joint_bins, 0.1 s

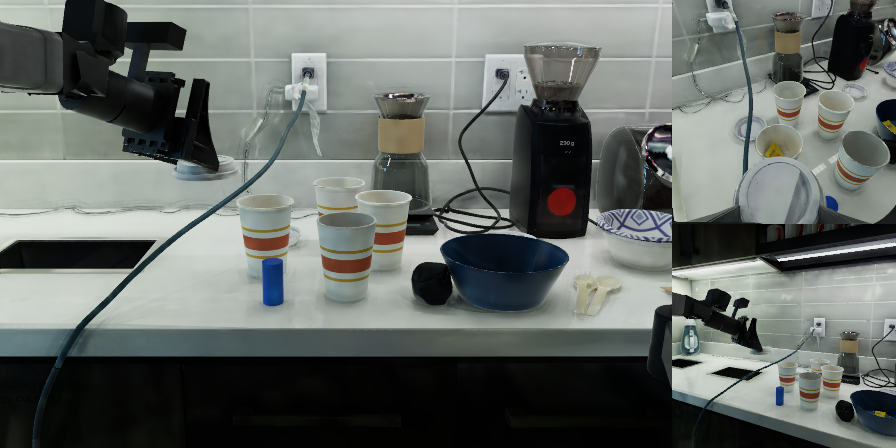R joints 25 97 87 -13 22 9, 478 159 201, 93 2 -37, 2 -100 0, 67. Camera -123 -501 374, 78 56 -28, 58 -81 0

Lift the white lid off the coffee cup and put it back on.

121 129 128 130 122 125 218
